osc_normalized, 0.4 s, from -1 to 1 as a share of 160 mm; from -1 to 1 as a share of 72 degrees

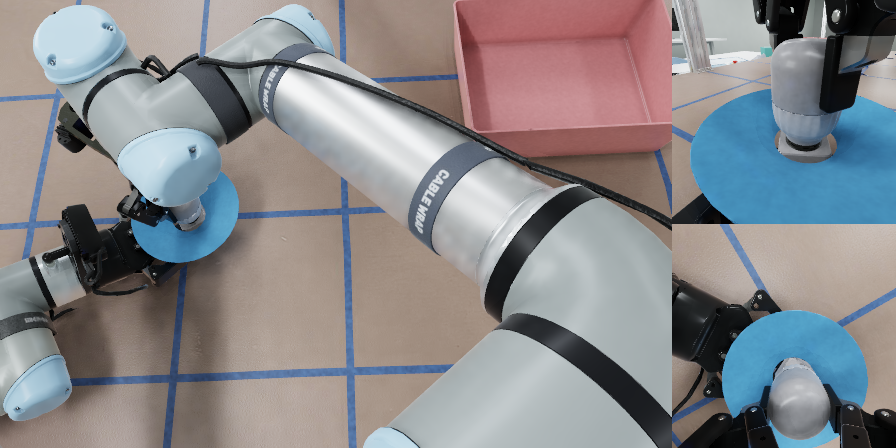R 533 222 96, -1 0 -100, 87 -49 0, 50. L 534 221 22, 48 -84 -25, -87 -50 0, 42. Camera 179 -15 798, 40 3 -91, -2 -100 -4

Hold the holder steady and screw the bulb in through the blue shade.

[-0.010, 0.004, -0.011, -0.002, 0.004, 0.020, 0.64, 0.000, 0.001, -0.004, 0.000, 0.000, 0.000, 0.82]
